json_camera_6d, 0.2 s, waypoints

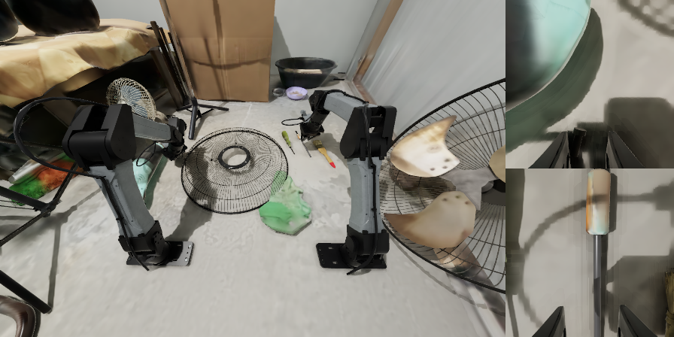R 280 -159 754, -5 44 90, 98 -15 13, 34. L -419 -72 746, -54 24 81, 51 -67 54, 25. Camera 548, -1 -62 -78
{"right": {"position": [0.280, -0.159, 0.754], "rotation": [-0.189, -0.888, 0.420, 0.981, -0.150, 0.126], "gripper": 0.034}, "left": {"position": [-0.419, -0.072, 0.746], "rotation": [-0.672, -0.700, -0.241, 0.509, -0.674, 0.535], "gripper": 0.025}}

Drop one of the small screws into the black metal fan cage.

{"right": {"position": [0.279, -0.191, 0.691], "rotation": [-0.186, -0.941, 0.282, 0.980, -0.158, 0.118], "gripper": 0.072}, "left": {"position": [-0.422, -0.065, 0.748], "rotation": [-0.677, -0.702, -0.219, 0.510, -0.662, 0.549], "gripper": 0.021}}
